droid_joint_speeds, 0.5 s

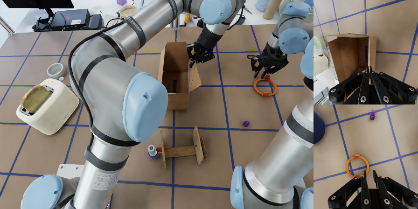R joints 73 -67 102 -118 -90 -182, 566 -410 65, -13 3 -99, 26 97 0, 26. L joints -124 -136 -48 -106 103 -37, 541 -80 175, -15 38 -91, -3 -92 -38, 3. Camera 1 -2 775, 49 10 -87, 6 -100 -8

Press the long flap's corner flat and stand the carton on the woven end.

[0.00, 0.00, 0.00, 0.00, 0.00, 0.00, 0.71, 0.00, 0.00, 0.01, 0.00, 0.00, 0.00, 1.00]
